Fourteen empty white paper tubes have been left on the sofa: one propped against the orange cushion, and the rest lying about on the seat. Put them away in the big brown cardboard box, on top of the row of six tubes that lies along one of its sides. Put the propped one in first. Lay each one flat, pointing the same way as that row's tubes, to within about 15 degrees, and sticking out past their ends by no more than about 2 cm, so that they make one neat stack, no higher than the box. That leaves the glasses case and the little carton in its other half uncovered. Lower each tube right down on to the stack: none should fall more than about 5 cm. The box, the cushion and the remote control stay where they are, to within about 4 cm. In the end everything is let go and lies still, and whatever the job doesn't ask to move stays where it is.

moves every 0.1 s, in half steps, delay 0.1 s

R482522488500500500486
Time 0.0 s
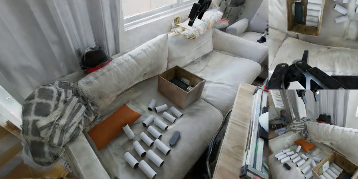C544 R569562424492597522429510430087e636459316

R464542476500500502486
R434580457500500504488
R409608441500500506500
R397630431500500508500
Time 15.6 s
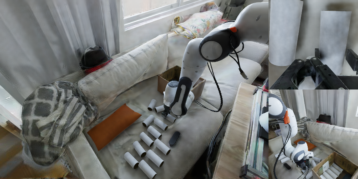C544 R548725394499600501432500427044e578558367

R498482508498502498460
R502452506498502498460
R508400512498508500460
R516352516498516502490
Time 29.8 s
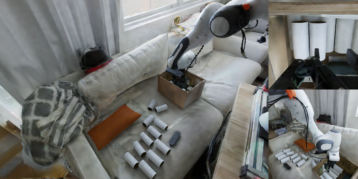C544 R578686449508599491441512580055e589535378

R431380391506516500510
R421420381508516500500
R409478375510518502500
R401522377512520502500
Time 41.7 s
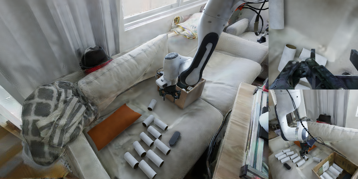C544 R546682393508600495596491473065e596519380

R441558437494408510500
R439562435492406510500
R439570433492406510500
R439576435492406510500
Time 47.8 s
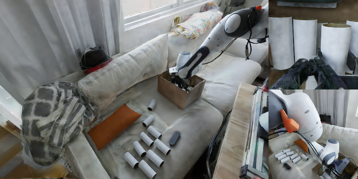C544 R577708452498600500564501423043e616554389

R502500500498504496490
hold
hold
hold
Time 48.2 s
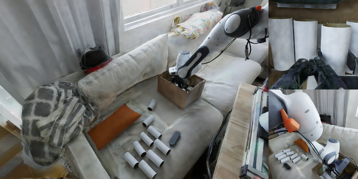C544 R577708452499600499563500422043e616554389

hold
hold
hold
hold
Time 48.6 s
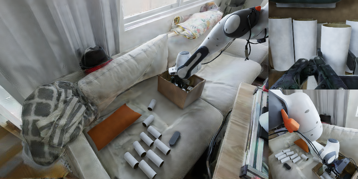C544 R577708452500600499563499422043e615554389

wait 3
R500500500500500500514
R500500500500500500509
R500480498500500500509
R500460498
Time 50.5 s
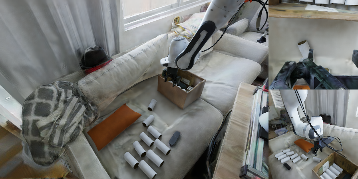C544 R546672419496600499567502426071e600515380

R401542367502492506500
R401562377500492506500
R401584387500492506500
R397602397500492508500
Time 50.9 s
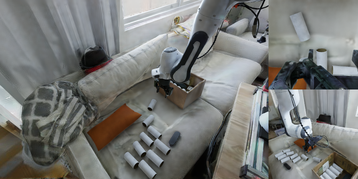C544 R532679401495600498569502428071e588519374

R399620411500492508500
R399634419500494508500
R413638439500496508500
R426638455502496508500
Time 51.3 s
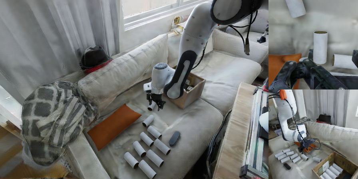C544 R519695386494600497572502430071e577534369

R446618477502498508500
R462598492502500506500
R474562504502500506500
R480534510502500506500
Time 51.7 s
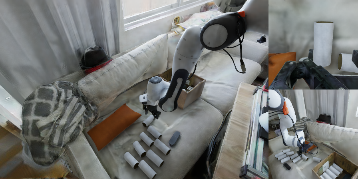C544 R513712382493600497572503431071e573550365

R484514510
R488502506
R492500502
R494500498
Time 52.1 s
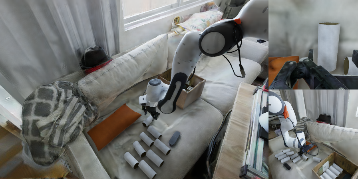C544 R512713384492600498572504431071e573553364

R496500496
R498500496
R498500496
R498500496
hold
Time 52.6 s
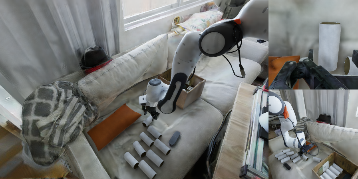C544 R512713383492600498572505431071e573553364

hold
hold
hold
hold
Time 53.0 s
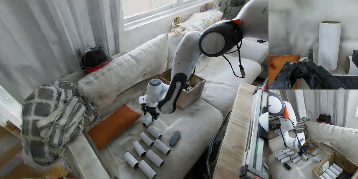C544 R511713383491600498573505431071e574556364

hold
R498524502
R496550502
R492568502
R490578502
R490566504
R490550506
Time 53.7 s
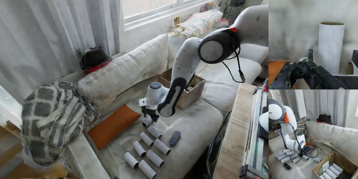C544 R511721382490599497573505432071e575562363

R490530508500500498460
R492516510500500498460
R494508508500500498460
R498506506500502496460
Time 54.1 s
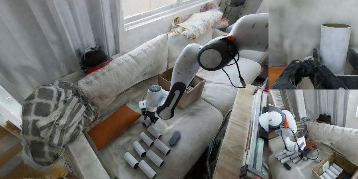C544 R510725383489599498573507432046e576567362

R504476502500502496460
R510446500500502496460
R522398510500502494460
R534354516498502490460
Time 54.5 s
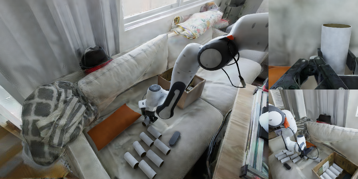C544 R509722384489599498573507432043e576562363

R564324537498504482490
R593308551496506476490e512280540
R623310563494506470490
R641318567492506466490
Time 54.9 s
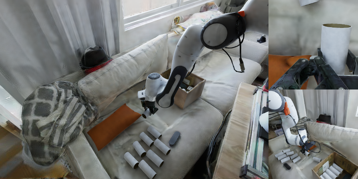C544 R514700393494600498572502431043e577543369

R651330570490506464490
R651342568486506464490
R651358570482508466490
R649370570480508466490
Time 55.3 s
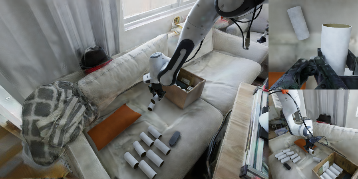C544 R533679409512599493569487429043e585523374

R651392576478508468490
R651410580476508470490
R649436586474508474490
R649456594472510476490
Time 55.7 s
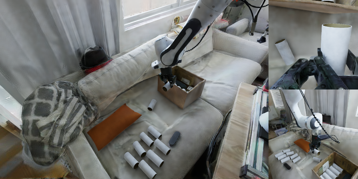C544 R560664425528594480563466430043e597516379

R647486595472510478490
R641512593472510480490
R617552573474508484490
R595580555476508486490
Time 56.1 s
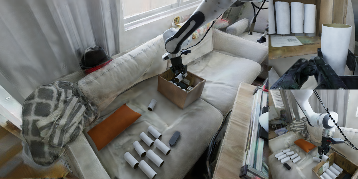C544 R583664438535587466556451433043e604525385

R564618521478508488490
R544644500480508490490
R524652478482506490490
R514650470484506492490
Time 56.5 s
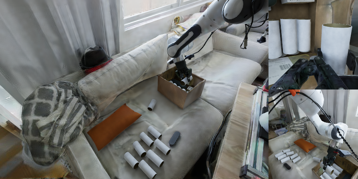C544 R591680437537582456552443437043e606543387

R508628472490504494490
R506606478496502496490
R504574488
R504546494
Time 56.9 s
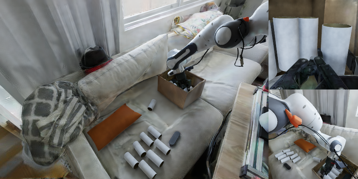C544 R594701430537579452550439439043e606564384

R500520504
R498502510
R496494512
R496492508
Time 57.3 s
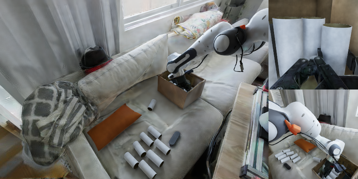C544 R594703430537580452551440438043e606568382

R498492504
R498492502
R500494502
hold
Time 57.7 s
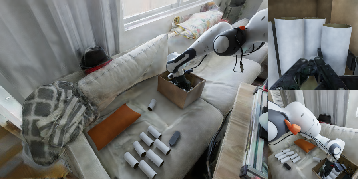C544 R593702431538579452550439438043e606569382

hold
hold
hold
hold
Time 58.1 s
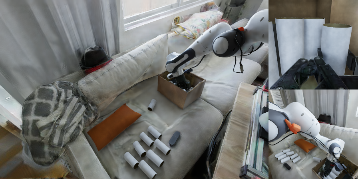C544 R593702431539579452550439439043e605569382

hold
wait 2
R500500500500500500514
R498500500500500500510
R500488500500500500510
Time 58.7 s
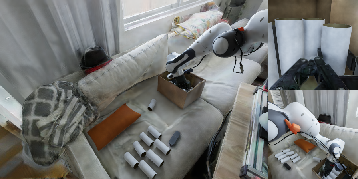C544 R593702431539579452550439439051e605569382

R500478500
R492458508
R486440514
R470400522502498502500
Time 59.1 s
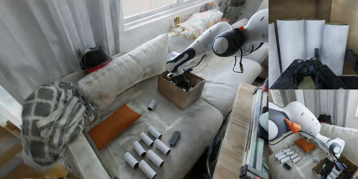C544 R593700433538580453550440438053e605566383

R456370526504496506500
R436346519508494516500
R424334509514490524500
R406350485516488534513
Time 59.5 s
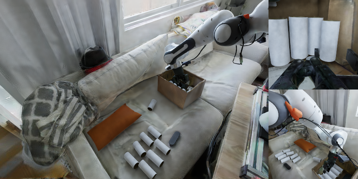C544 R583683441534585459555447436053e604552385

R396368459516486540513
R375412427518482546510
R359452407520480548500
R353504391526476548500
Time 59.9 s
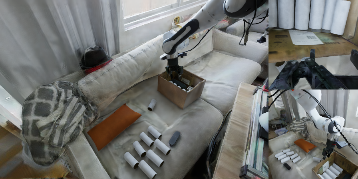C544 R559670439514595472570471435066e603530385

R353540385530474544500
R367576389536470536500
R377598395542470530500
R385622409544474526500
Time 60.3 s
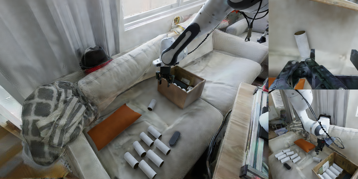C544 R537682425497600491582497443066e595531381

R391640421544476522500
R407646439536480520500
R418644459530482520500
R436622487522488516500
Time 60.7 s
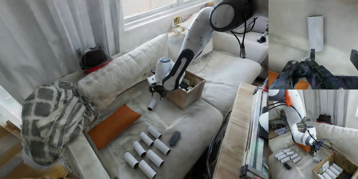C544 R526701415490599505587511451066e585543376

R452600504516492514500
R466562514510496510500
R474530514508498508500
R478508510506498508500
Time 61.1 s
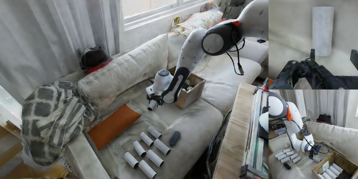C544 R523714415487599510587516454066e582557371

R480498504504498506500
R484496498502498506500
R486496494502498506500
R490498492
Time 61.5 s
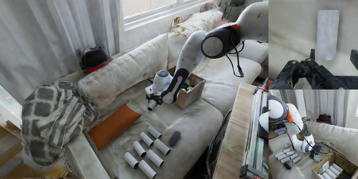C544 R521713416485598512588519455066e582559371

R494500492
R498500492
R500500496
R500498496
